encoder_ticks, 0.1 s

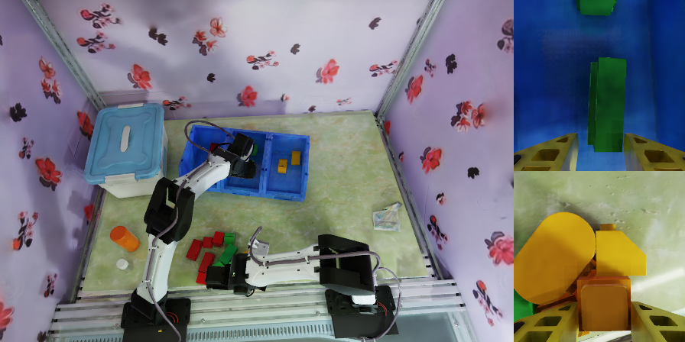R joints 82 110 72 -56 20 103, 99 8 38, 32 -12 -94, -33 -94 0, 31. L joints -32 130 102 -35 -1 -17, 464 18 44, 40 -22 -89, -27 -96 11, 29. Camera -105 -3 953, 53 -2 -85, -6 -100 -2
2984,3296,2867,1407,2278,3215,31,1686,3527,3209,1655,2032,1849,29

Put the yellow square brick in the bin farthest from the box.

2981,3257,2928,1281,2276,3211,0,1684,3354,3167,1498,2033,1865,29
